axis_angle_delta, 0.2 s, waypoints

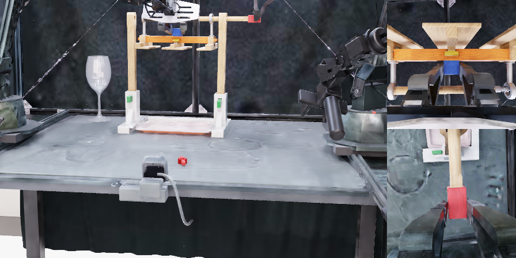R 208 -190 327, 4 36 -93, 100 -6 2, 19. L 214 31 286, 89 -5 -45, 5 100 1, 24. Camera -1398 -212 321, 97 12 -19, 12 -99 1

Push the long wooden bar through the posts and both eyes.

right position: 0.0 0.3 0.0; rotation: -0.83 0.42 0.37 0.4; gripper: 0.0
left position: -0.3 -0.2 0.0; rotation: -0.39 -0.61 -0.69 0.3; gripper: 0.0
